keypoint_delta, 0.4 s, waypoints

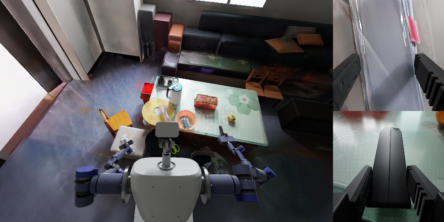R 645 1454 697, -5 45 89, 100 0 6, 29. L -411 1651 648, -18 90 40, 86 -6 51, 45. Camera 1504, 2 83 56, 100 -3 0

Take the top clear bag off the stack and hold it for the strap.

R500500500510500501490500499 L502482501495501497503501502
